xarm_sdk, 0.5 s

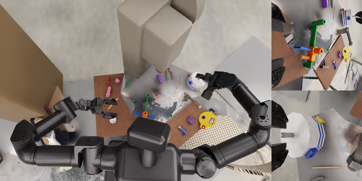R 546 -379 111, 42 11 -90, 30 92 25, 31. L 286 186 132, 8 -82 -57, -100 -9 0, 55. Camera 20 58 1302, 32 1 -95, 6 -100 1
right.set_servo_cartesian([545.8, -378.9, 111.4, 164.5, 20.6, 156.3])
right.set_gripper_position(322)
left.set_servo_cartesian([285.8, 186.0, 131.9, -179.6, -55.2, -85.0])
left.set_gripper_position(569)

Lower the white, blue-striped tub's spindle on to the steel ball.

right.set_servo_cartesian([551.1, -378.4, 97.0, 164.8, 20.6, 156.4])
right.set_gripper_position(312)
left.set_servo_cartesian([285.9, 185.8, 131.9, -179.7, -55.2, -85.1])
left.set_gripper_position(572)
